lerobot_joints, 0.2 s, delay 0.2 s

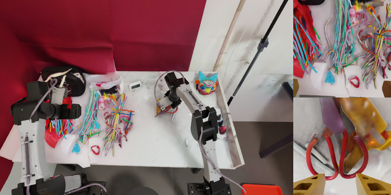R joints 20 135 122 -67 0 -106, 473 -141 67, 16 7 -98, 80 58 17, 34. L joints 13 77 99 -84 7 10, 276 355 309, 49 -1 -87, 1 -100 2, 94. Camera -107 -26 981, 56 3 -83, 2 -100 -2
{"right_j1.pos": 19.6, "right_j2.pos": 135.1, "right_j3.pos": 121.9, "right_j4.pos": -66.9, "right_j5.pos": 0.0, "right_j6.pos": -106.1, "right_grip.pos": 36, "left_j1.pos": 13.0, "left_j2.pos": 76.8, "left_j3.pos": 98.9, "left_j4.pos": -83.6, "left_j5.pos": 7.2, "left_j6.pos": 10.3, "left_grip.pos": 100}

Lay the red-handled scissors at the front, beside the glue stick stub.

{"right_j1.pos": 20.0, "right_j2.pos": 134.8, "right_j3.pos": 112.9, "right_j4.pos": -58.2, "right_j5.pos": 0.0, "right_j6.pos": -105.8, "right_grip.pos": 37, "left_j1.pos": 13.0, "left_j2.pos": 76.8, "left_j3.pos": 98.9, "left_j4.pos": -83.6, "left_j5.pos": 7.2, "left_j6.pos": 10.3, "left_grip.pos": 100}
